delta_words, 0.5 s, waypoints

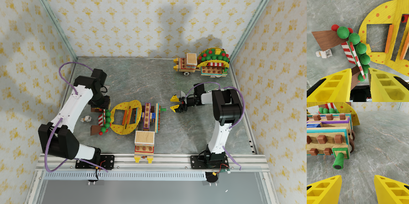R 122 902 497, -95 32 5, 6 2 100, 47. L -258 786 415, -2 99 10, 99 3 -12, 24. Camera 954, 1 87 49, 100 -1 0

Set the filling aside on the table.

R right 1 tipaway 0 close 1 L left 1 down 15 near 14 tipnear 7 ccw 18 tipleft 7 close 1
